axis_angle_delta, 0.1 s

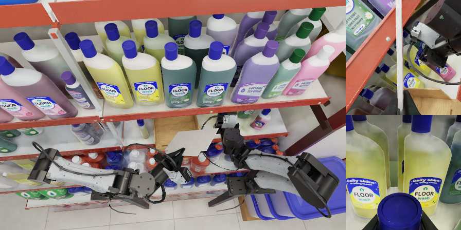R 294 -197 157, 99 -2 -15, -1 -100 4, 30. L 79 8 289, 70 -71 -4, -53 -48 -70, 3. Camera -136 41 959, 48 -1 -88, -3 -100 -1

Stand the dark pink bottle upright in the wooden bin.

right position: -0.2 0.0 0.8; rotation: 0.67 -0.69 -0.28 1.9; gripper: 0.0
left position: 0.7 1.1 3.8; rotation: -0.90 0.41 -0.16 15.6; gripper: 0.0
